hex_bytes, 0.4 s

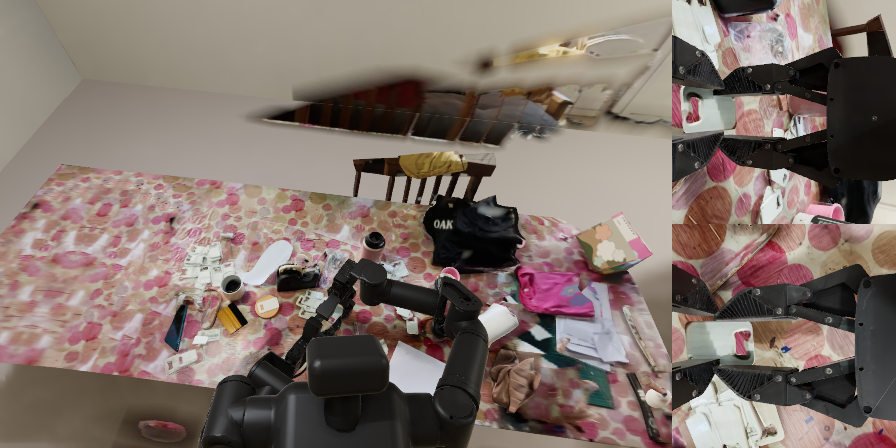R 40 1249 493, -5 100 -8, -82 1 57, 41. L 26 1248 472, 51 42 75, 82 0 -57, 41. Camera 1333, 2 82 57, 100 -3 0

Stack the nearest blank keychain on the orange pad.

7EA80C7E27EE7F68027F18007F57F8800800800BDD
